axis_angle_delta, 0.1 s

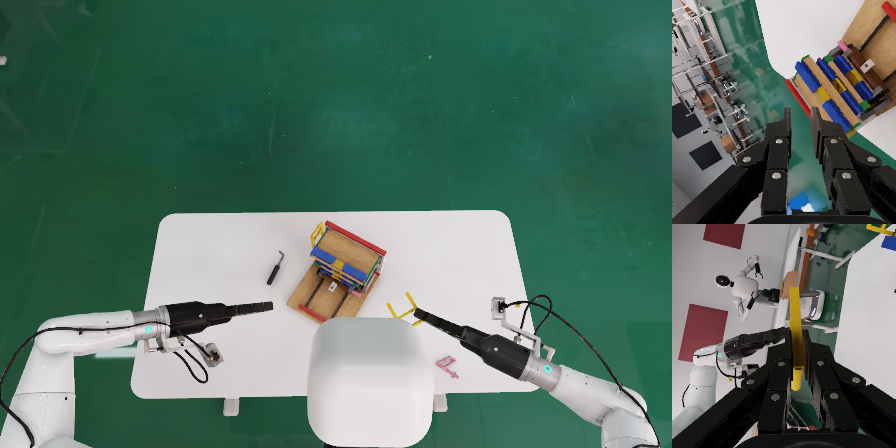R 396 -182 387, 45 89 -9, 21 -20 -96, 8. L 417 171 330, 33 -80 -49, 12 55 -82, 16. Camera 75 8 1393, 47 1 -88, 4 -100 1

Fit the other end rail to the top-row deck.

right position: 0.8 -0.2 0.4; rotation: -0.73 -0.62 0.29 10.3; gripper: 0.0
left position: 0.2 3.3 0.1; rotation: 0.88 -0.29 -0.39 9.0; gripper: 1.7
